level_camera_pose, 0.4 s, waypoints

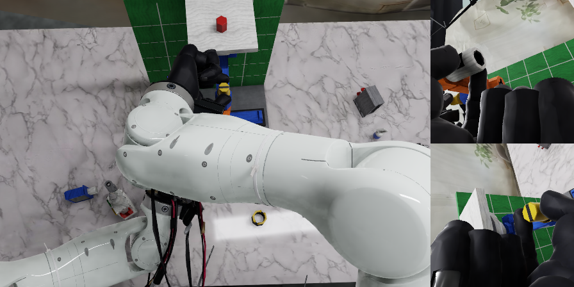R 13 737 327, 65 76 0, 3 -2 -100, 14, tips -10 -141 194, 1 -155 181, -30 -137 94, -13 -136 82, 2 -128 80. L 16 852 237, 95 -32 2, -3 -2 100, 21, tips -29 151 184, -20 170 179, -29 139 86, -18 136 76, 1 130 70. Camera 1124, 0 96 29, 100 0 0
R503684332565576500503498400014t500500500i500500500m500500500r500500500l500500500 L504713309595468502497498600021t500500500i500500500m500500500r500500500l500500500

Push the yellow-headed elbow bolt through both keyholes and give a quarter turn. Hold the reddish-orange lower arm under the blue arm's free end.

R503687332565576500503497400000i500499501 L504713309595468502497498600000
